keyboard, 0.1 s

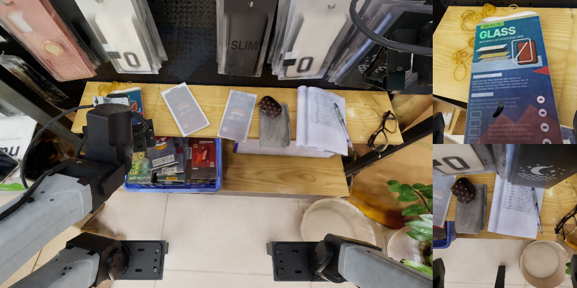R 276 247 218, -2 89 46, 100 1 1, 98. L -237 477 252, -29 62 72, 96 18 23, 98. Camera 1000, 0 92 40, 100 0 0

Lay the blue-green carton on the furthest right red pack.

L> f2 w1
